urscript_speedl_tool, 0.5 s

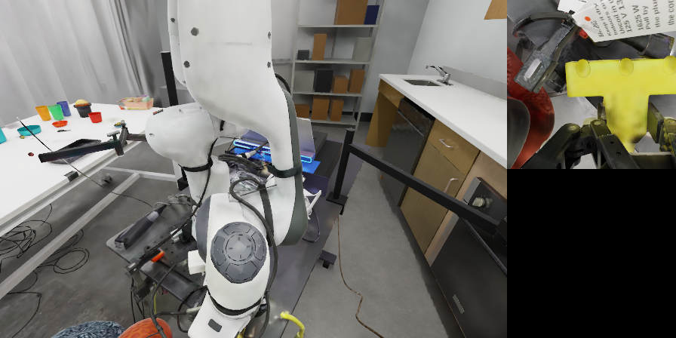R -42 561 283, -7 96 25, 96 0 27, 42. Camera 588, 0 51 86, 100 0 0

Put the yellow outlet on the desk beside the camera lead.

speedl(in_tool([0.011, 0.104, -0.102, 0.06, 0.00, -0.22]), a=5)
rq_move(249)
